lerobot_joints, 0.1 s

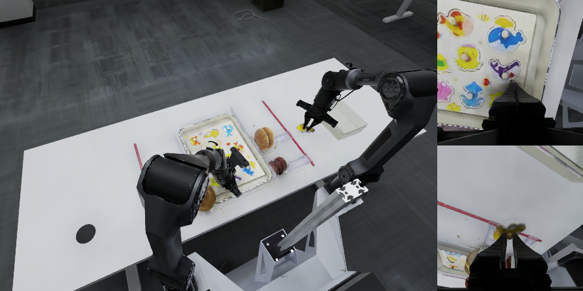R joints -15 97 -50 9 51 45, 260 -345 74, -2 19 -98, -92 -39 -5, 10. L joints -45 101 -45 -24 26 54, 198 39 25, 4 -26 -96, -99 -15 0, 0. Camera -97 217 748, 52 -24 -82, -43 -90 0
{"right_j1.pos": -15.3, "right_j2.pos": 96.7, "right_j3.pos": -50.0, "right_j4.pos": 8.7, "right_j5.pos": 50.8, "right_j6.pos": 45.3, "right_grip.pos": 10, "left_j1.pos": -45.1, "left_j2.pos": 101.1, "left_j3.pos": -44.9, "left_j4.pos": -24.4, "left_j5.pos": 25.6, "left_j6.pos": 53.6, "left_grip.pos": 0}

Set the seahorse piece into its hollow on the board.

{"right_j1.pos": -5.3, "right_j2.pos": 91.5, "right_j3.pos": -54.9, "right_j4.pos": 8.5, "right_j5.pos": 56.2, "right_j6.pos": 28.4, "right_grip.pos": 0, "left_j1.pos": -45.2, "left_j2.pos": 101.8, "left_j3.pos": -44.5, "left_j4.pos": -23.4, "left_j5.pos": 25.5, "left_j6.pos": 52.7, "left_grip.pos": 0}
